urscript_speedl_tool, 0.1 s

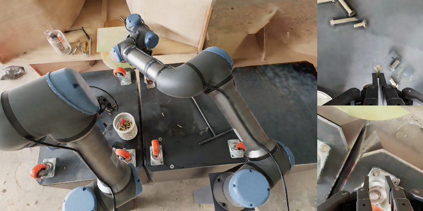R -107 1017 757, 8 99 -13, 82 1 58, 25. L -327 1033 378, 0 100 0, 75 0 -66, 5. Camera 1074, -2 90 43, 100 2 0

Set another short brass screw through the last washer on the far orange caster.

speedl(in_tool([0.000, 0.000, 0.000, 0.00, 0.00, 0.00]), a=5) # right
rq_move(184) # right
speedl(in_tool([0.128, -0.058, -0.008, -0.17, 0.25, 0.41]), a=5) # left
rq_move(255) # left
